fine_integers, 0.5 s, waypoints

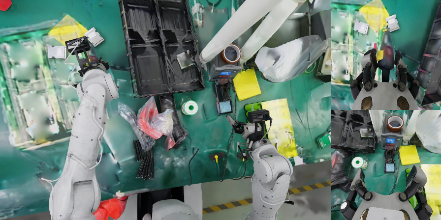R 454 -250 201, 79 11 -60, 16 -99 2, 120. L 643 340 161, 54 21 -82, 36 -93 -1, 48. Camera 444 192 965, 2 -16 -99, 0 -99 16
45352,-24953,20121,-27532,-2361,-13825,12020,64344,33979,16055,-28379,-5241,-8982,4808

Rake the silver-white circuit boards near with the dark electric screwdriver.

45352,-24953,20121,-27532,-2361,-13825,12020,64616,34029,15394,-28389,-5236,-8891,452
